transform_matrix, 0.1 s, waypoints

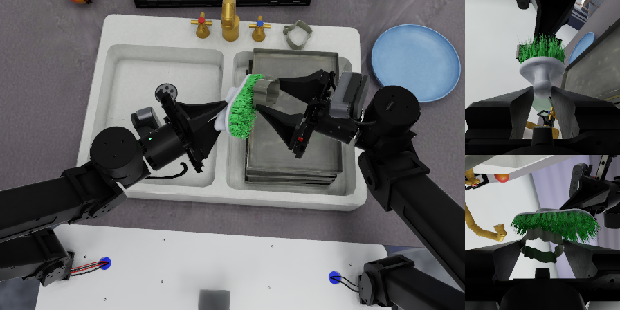R 279 -74 240, 33 94 -4, -91 33 25, 60. L 254 0 222, 61 -79 0, -36 -27 -89, 23. Camera -14 -32 816, 31 2 -95, 7 -100 1
right matrix: -0.252 -0.908 0.334 0.279 0.047 0.334 0.942 -0.074 -0.967 0.253 -0.041 0.240; gripper: 0.060
left matrix: -0.710 -0.357 0.607 0.254 -0.544 -0.271 -0.794 0.000 0.448 -0.894 -0.002 0.222; gripper: 0.023

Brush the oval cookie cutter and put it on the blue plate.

right matrix: -0.257 -0.911 0.322 0.277 0.045 0.322 0.946 -0.074 -0.965 0.258 -0.042 0.241; gripper: 0.019
left matrix: -0.748 -0.358 0.560 0.301 -0.487 -0.278 -0.828 -0.021 0.452 -0.892 0.034 0.214; gripper: 0.000
